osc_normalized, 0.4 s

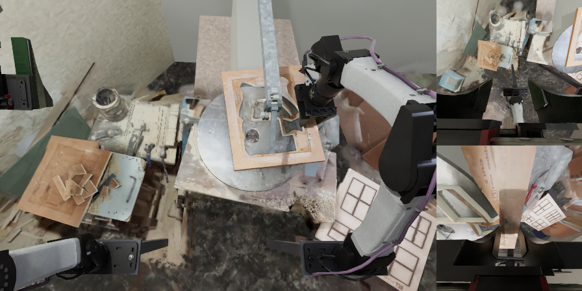R 371 -257 434, 7 1 -100, 13 -99 0, 41. L 275 352 733, 49 0 -87, -2 -100 -1, 87. Camera 61 16 1135, 31 -1 -95, 1 -100 1

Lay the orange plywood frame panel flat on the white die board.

[0.001, -0.003, 0.000, 0.000, 0.000, 0.000, 1.00, 0.000, 0.000, 0.000, 0.000, 0.000, 0.000, -1.00]
